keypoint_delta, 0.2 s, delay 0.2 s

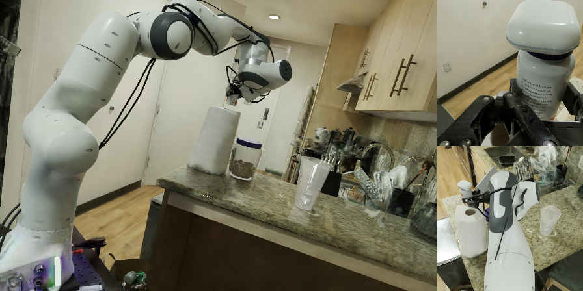R 68 8 1283, -41 35 85, 90 1 43, 50. Camera 352, 4 19 98, 97 -23 0

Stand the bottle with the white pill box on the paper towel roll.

R474503506537500517465499483
